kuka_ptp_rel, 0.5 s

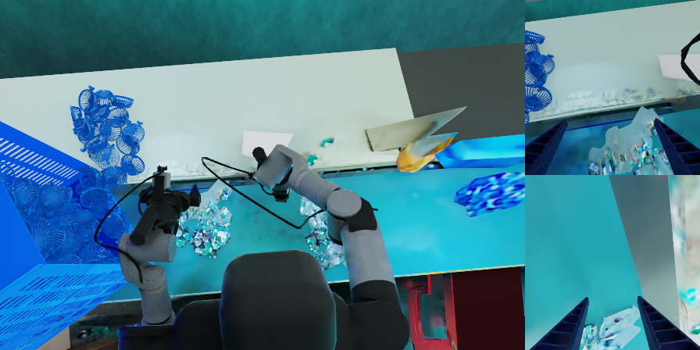R joints -77 -19 77 -46 -69 73 -114, 456 -122 22, 6 -12 -99, 95 -31 9, 58. L joints -9 10 8 -137 15 84 93, 440 225 226, 80 -12 -59, -16 -99 -2, 103. Camera 78 -14 1220, 35 -2 -94, -9 -100 -1

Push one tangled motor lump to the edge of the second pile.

R: PTP_REL {A1 -0.28, A2 0.82, A3 0.64, A4 3.29, A5 -1.00, A6 1.96, A7 -6.82}
R: GRIP(23.4)
